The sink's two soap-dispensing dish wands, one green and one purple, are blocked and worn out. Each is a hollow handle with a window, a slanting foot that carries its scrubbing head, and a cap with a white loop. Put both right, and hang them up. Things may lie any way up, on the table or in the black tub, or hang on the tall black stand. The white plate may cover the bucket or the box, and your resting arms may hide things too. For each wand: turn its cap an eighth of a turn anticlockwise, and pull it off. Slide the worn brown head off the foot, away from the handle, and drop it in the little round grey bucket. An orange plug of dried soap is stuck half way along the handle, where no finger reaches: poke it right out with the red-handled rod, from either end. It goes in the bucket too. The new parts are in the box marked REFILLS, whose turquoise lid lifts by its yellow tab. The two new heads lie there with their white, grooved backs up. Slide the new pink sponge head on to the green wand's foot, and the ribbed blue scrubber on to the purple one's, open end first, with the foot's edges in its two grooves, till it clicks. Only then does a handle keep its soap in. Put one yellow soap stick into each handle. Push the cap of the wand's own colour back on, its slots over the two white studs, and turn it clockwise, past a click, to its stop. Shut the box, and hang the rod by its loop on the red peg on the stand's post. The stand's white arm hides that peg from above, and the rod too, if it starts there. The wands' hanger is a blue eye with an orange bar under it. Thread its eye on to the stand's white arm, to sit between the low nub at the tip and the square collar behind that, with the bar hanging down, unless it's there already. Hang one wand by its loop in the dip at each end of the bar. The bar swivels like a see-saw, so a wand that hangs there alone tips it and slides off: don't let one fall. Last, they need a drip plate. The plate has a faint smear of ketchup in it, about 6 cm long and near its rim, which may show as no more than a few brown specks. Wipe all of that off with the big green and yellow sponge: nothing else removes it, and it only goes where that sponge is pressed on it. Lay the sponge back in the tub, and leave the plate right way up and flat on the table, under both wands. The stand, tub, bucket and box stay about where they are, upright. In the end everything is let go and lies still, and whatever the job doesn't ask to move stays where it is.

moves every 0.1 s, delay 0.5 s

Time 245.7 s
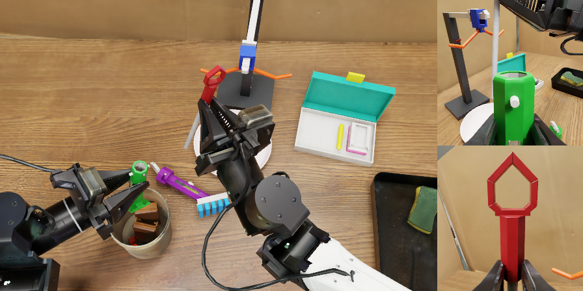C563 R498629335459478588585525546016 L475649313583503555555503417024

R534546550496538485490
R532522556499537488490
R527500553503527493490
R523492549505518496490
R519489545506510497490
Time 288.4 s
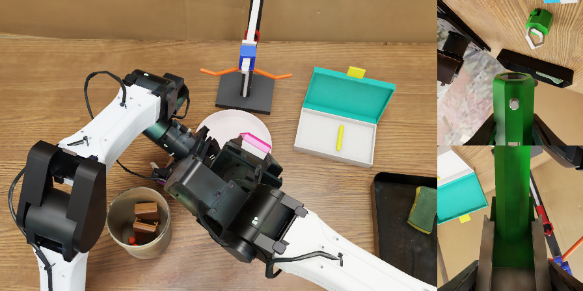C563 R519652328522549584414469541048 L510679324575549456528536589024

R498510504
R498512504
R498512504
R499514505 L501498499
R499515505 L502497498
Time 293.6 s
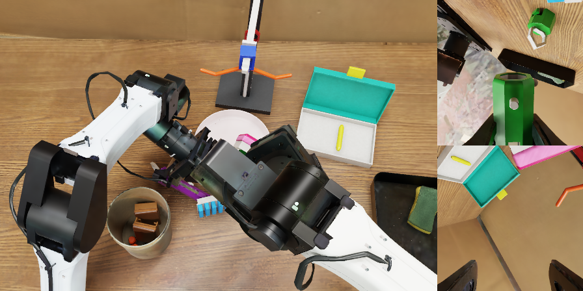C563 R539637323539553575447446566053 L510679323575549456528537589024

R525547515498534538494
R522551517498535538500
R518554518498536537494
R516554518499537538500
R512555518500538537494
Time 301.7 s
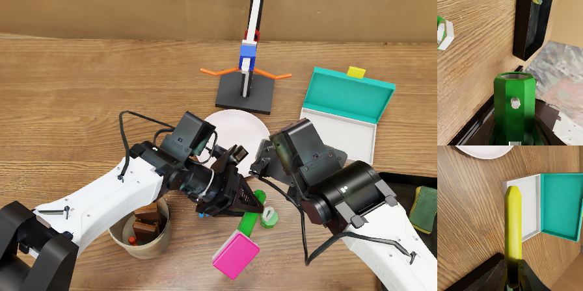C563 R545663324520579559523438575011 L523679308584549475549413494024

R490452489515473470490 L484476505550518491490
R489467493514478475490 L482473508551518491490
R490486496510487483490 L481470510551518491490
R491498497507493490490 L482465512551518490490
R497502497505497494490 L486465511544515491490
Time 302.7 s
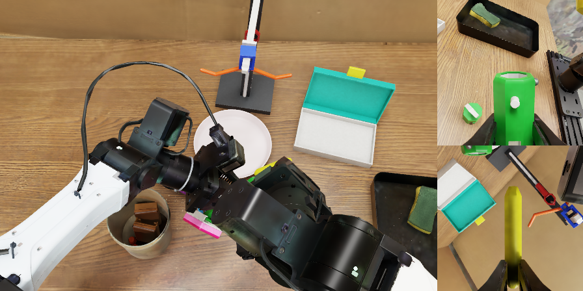C563 R528635313509554584431443544011 L515665311588546486500470405024

R503497498 L496489501505500498490
R503496498 L496489501505499498490
R503496499 L497490500504499499490
R502497499 L499494500
hold
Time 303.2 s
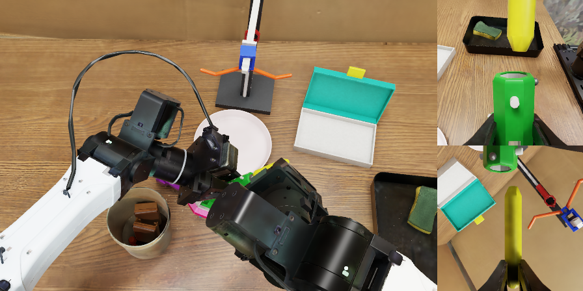C563 R528636313510553584429445544011 L514661312589544487490492401024

L500501502
L500501501
L500502501
L500502501
L500501501
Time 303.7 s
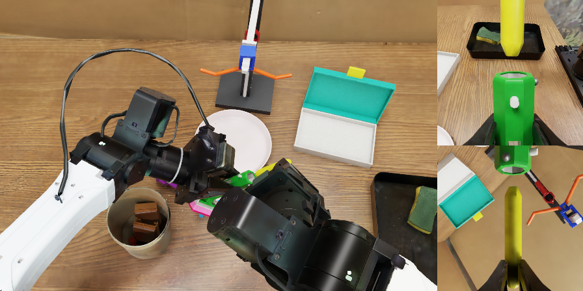C563 R529635313511551585429444542011 L513658312590543489490497401024

L500502501
hold
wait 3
R499504501499500502490
R499508502498501503490
R500507501498501503490
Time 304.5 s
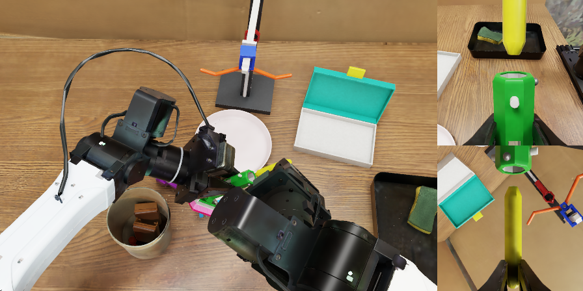C563 R529635313511551585429444542011 L513658313590543490490497401024

R501504501498501502490
R501502500
hold
hold
R501501501
R498503500
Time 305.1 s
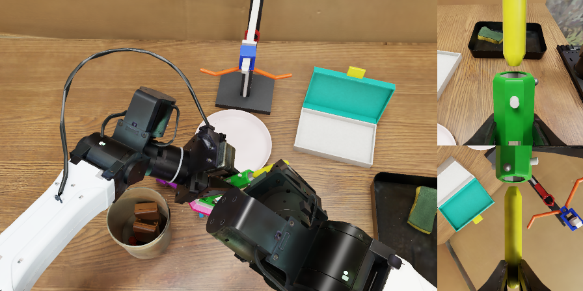C563 R528637313510552585429443542011 L513658313590543490490497401024

R496505500499500501490
R494508500
R492510500
R490513501
R488514501
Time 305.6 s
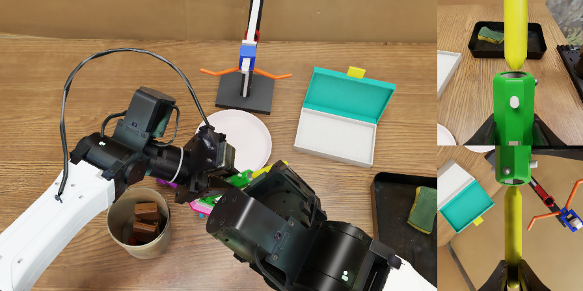C563 R528637313509552585430443543011 L513658313590543490490497401024

R489512500
R490510500
R490509500
R490510500
R492509501
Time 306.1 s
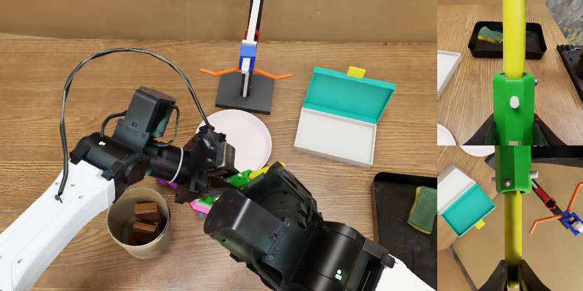C563 R526640313509553585432441544011 L513658313590543490490497401024

R492508501
R492508500
R491508500
R493506500
R495504501
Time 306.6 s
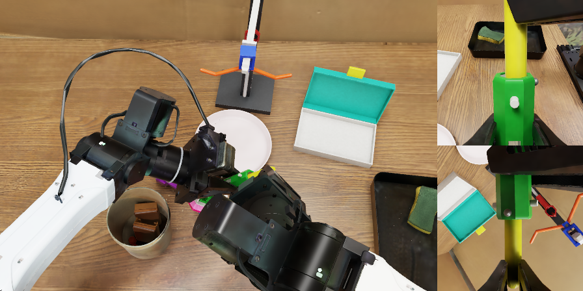C563 R524643313508553584432441544011 L513658313590543490490497401024

R496503501
R497503500
R497503500
R497502500
R497502501
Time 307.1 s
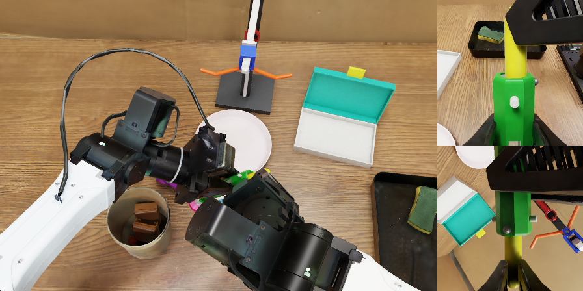C563 R522645313509554584432442544011 L513658313590543490490497401024

R498501501
hold
hold
hold
R500500500500500500525
R500500500500500500525
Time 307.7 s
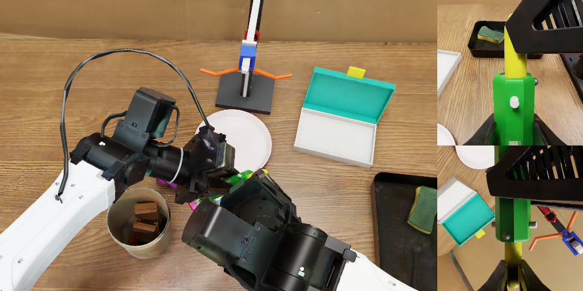C563 R521646313509553584431442544011 L513658313590543490490497401024

R500500500500499500518
hold
hold
hold
hold
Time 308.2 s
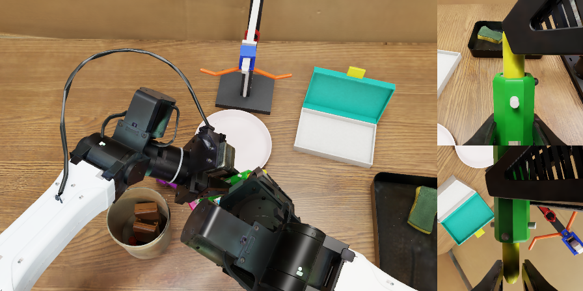C563 R521646313509553584431442544025 L513658313590543490490497401024

hold
hold
hold
R504491494
R508483488
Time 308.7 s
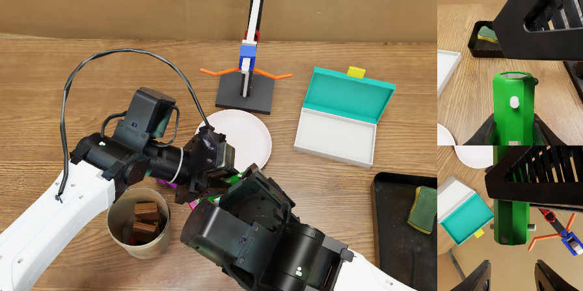C563 R521646313509553585431443543035 L513658313590543490490497401024

R514473482499504506500
R517462481499509514500
R522477492497520527505 L498500504502499500490
R525498503494529537505 L497501507504498501490
R527516507490535539506 L493504516509494502490
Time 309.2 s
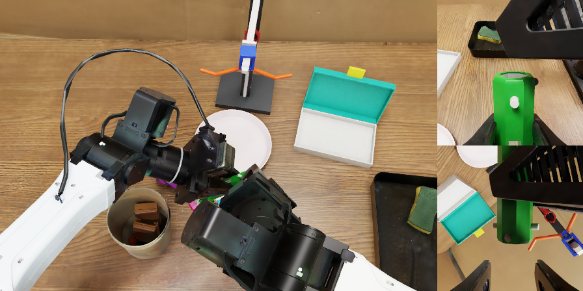C563 R522646312510553584428445543035 L513658313590543490490497401024

R528524507488538539500 L489506524514491503490
R522530505488539539505 L482509531519487505490
R518533504488540538500 L479509533523485507490
R512534503488541537505 L474510533526483508490
R508534503489543536500 L471513533527481508490
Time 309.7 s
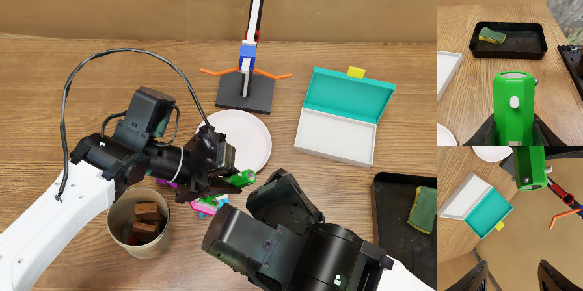C563 R531640308514560579448437558040 L513658314590543491491499400024

R504536503489545534505 L468516530526481508490
R501537503489546532500 L466519528525481509490
R498537503489548531505 L467518523522482509490
R496536503490549530500 L468516520521483509490
R493536503490551528500 L473510516516486507490
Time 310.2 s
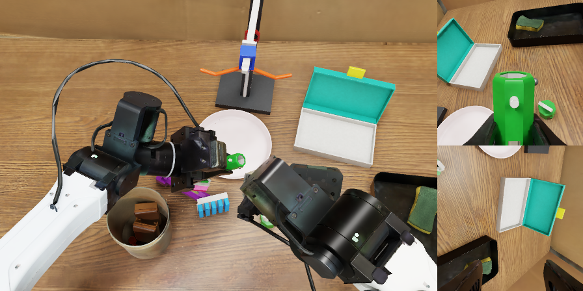C563 R541651310521576562513435575048 L509662325588544517506525403024

R491536502490552527500 L478506513513489506490
R488535502490553525506 L485501510509493505490
R486535501490554523506 L489498507506495504490
R485534502489555521500 L492495506505496502490
R484534502489556520500 L493494506504496502490
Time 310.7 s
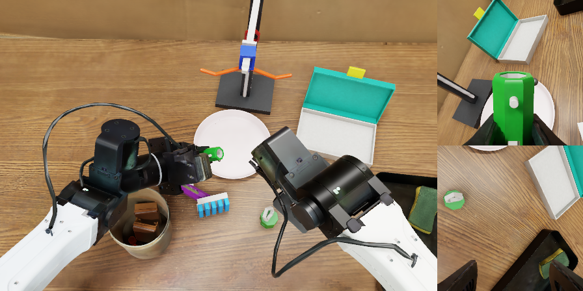C563 R543664312520589541572458555055 L499671333580539546521553418024

R484532502489557519500 L493494505504497502490
R483530502489557518500 L493494505504497502490
R485537501488552515500 L495495504503497501490
R486544500488546512500 L497497503
R491543497490532508500 L498498501
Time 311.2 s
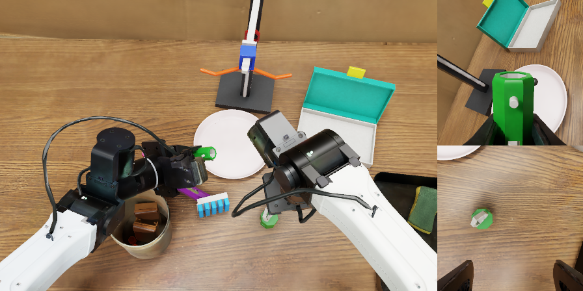C563 R538676314514597519599485503060 L496673335576539552523558422024

R496538496493520504500 L499499501
R500523496495512502500
R502513497496508501500
R502507499497506501500
R501505500497505501500
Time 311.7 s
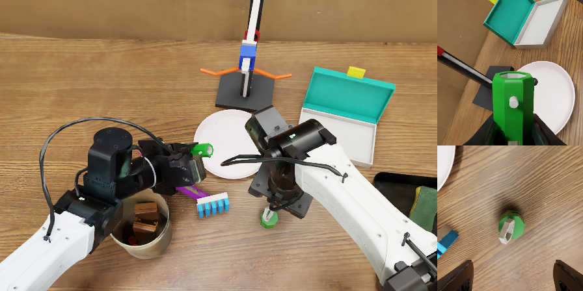C563 R532690317503600505585500447060 L494672336574538555525561425024

R502505500497504501500
R502505500497504500500
R501504500498503500500
R500502500
hold
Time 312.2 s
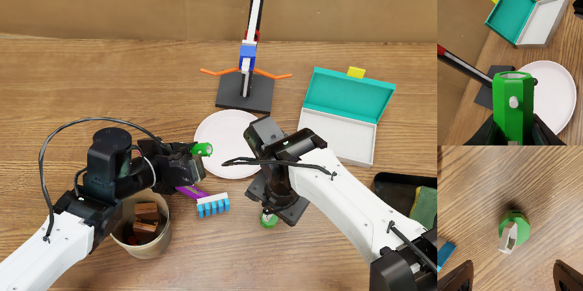C563 R532697316501600502579501438061 L494671336574538556525561425024

hold
hold
hold
hold
R499505500500499500500
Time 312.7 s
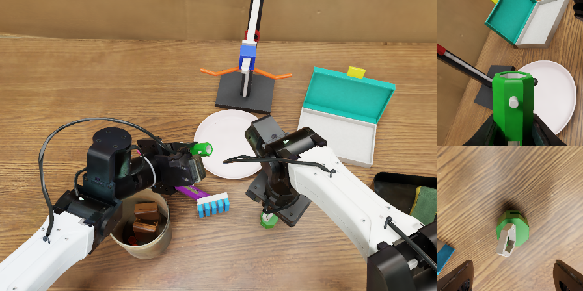C563 R532698316500600500577500436061 L494671336574538556525561425024

R497511499500498500500
R497517498
R498521495500497499500
R499522494500497499500
R499521494500497498500
R499520494499497498500
R499518495500497498500
R499516495500497498500
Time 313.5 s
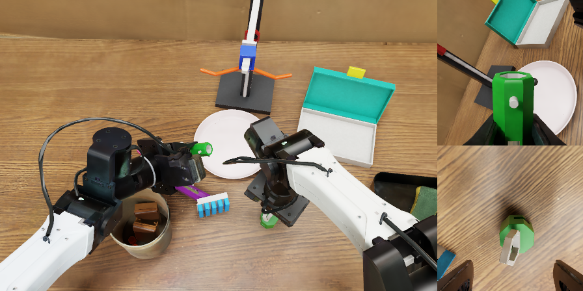C563 R531701317500600501576501435061 L494671336574538556525561425024

R499514495500497498500
R499510496500497498500
R499509496500497498500
R499509497500497498500
R499510496500497498500
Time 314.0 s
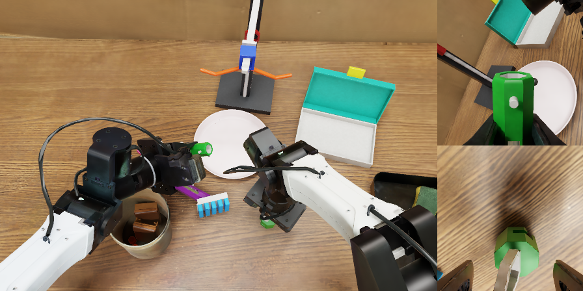C563 R532709316499600501576501435061 L494671336574538556525561425024

R499511496500497498500
R499510496500497498500
R499508496500497498500
R499506496500497498500
R499503496501497498500
